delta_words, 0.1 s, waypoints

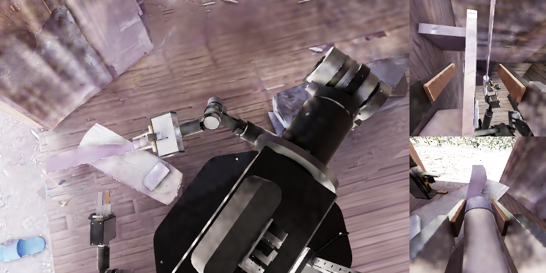R -235 1145 259, -88 44 -15, -22 -11 97, 34. L -367 1226 87, -2 -13 99, -5 -99 -13, 62. Camera 1359, 0 97 24, 100 0 0

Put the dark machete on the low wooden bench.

R right 1 down 23 away 3 tipaway 0 close 34 L away 1 tipaway 0 open 1
